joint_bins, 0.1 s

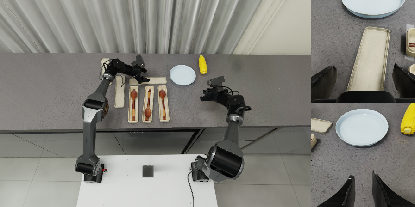R joints -26 73 -57 52 50 -71, 345 -307 136, 73 28 -62, 35 -94 0, 16. L joints -11 134 -126 -49 65 77, 517 11 57, 22 -75 -63, -97 -25 -5, 68. Camera -134 -23 826, 51 -2 -86, -1 -100 2

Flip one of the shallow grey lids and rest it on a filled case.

128 128 128 128 128 128 41 129 133 125 126 130 131 181
